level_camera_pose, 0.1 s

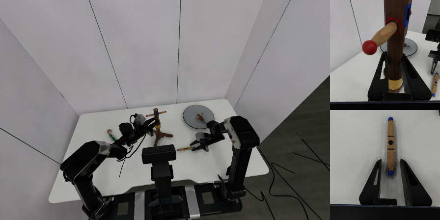R 145 793 390, -81 58 -11, -15 -1 99, 32. L -68 603 460, 75 1 66, 66 -1 -75, 21. Camera 809, -3 75 66, 100 3 0
R536698348419558489485499599032 L483651365575501566566499425021

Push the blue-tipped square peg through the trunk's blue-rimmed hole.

R536698348419558488485500599000 L483651365575501566566499425000
